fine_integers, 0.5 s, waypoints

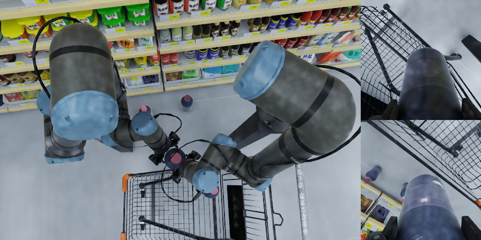R -193 -7 -621, 21 24 -95, -75 66 0, 79. L -151 40 -615, -22 -24 -95, 75 -66 0, 80. Camera -261 6 474, 23 -1 -97, -1 -100 1
-19316,-704,-62078,-11676,25888,1920,7940,-15149,4030,-61490,27116,12248,-4511,7982

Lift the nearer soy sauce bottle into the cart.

-21390,-503,-60972,-12461,25507,2066,7880,-17996,4073,-60293,26700,12989,-4518,7821
